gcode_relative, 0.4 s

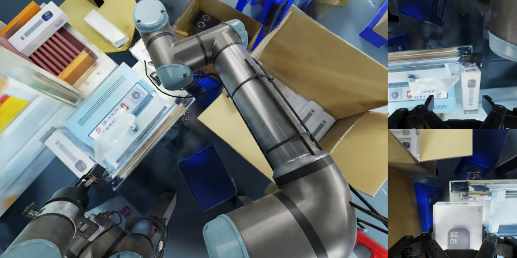R 638 191 111, 0 0 -100, -77 64 0, 77. L 258 393 250, 30 32 -90, -73 68 0, 88. Camera 343 73 780, 14 3 -99, 5 -100 -2

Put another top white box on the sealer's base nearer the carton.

T1 G91 G1 X0.7 Y-1.1 Z0.3 A-0.1 B0.2 C-0.5 S61.6
